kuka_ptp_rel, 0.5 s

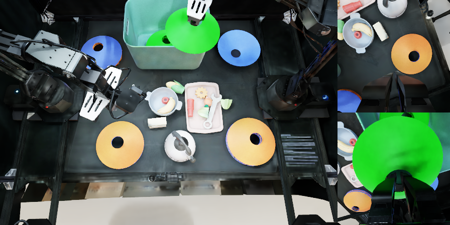R joints -24 10 -22 0 94 -4, 165 -76 270, 5 11 -99, 94 -33 1, 6. L joints -20 -13 11 -2 83 3, -112 175 239, -6 -13 -99, -91 41 0, 0. Camera -318 18 814, 31 -1 -95, -1 -100 1

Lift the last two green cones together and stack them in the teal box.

R: PTP_REL {A1 -3.42, A2 14.31, A3 -18.90, A4 -0.53, A5 4.41, A6 2.30}
R: GRIP(45.1)
L: PTP_REL {A1 -9.38, A2 0.22, A3 4.28, A4 0.32, A5 -4.85, A6 -0.72}
